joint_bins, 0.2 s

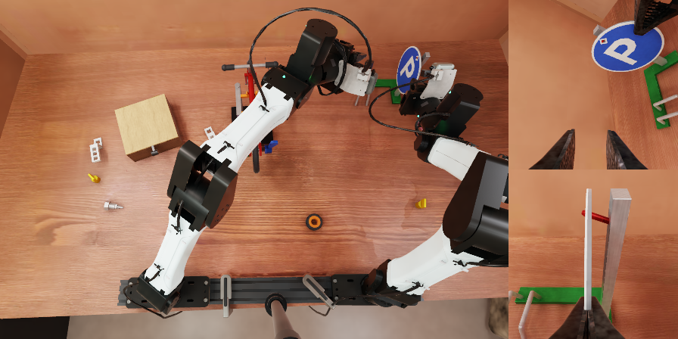R joints -20 110 56 33 -18 -6, 507 -387 138, 94 -3 -34, -3 -100 -1, 3. L joints -37 137 123 -7 24 74, 501 -211 239, 44 -83 -33, -51 7 -86, 23. Camera 60 23 786, 32 2 -95, -1 -100 -2

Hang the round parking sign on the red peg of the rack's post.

127 129 128 129 127 128 0 128 128 128 128 128 128 65
